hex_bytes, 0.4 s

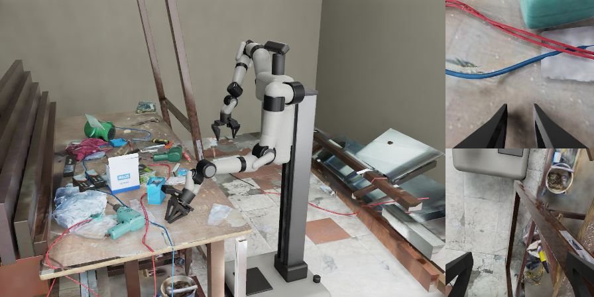R 16 685 2041, 1 100 1, -88 1 -47, 89. L -207 807 1416, -60 70 -39, -54 1 84, 25. Camera 820, 0 34 94, 100 0 0

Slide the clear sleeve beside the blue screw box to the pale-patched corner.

8008008008008008000238E48867FC78F7FE881B8D
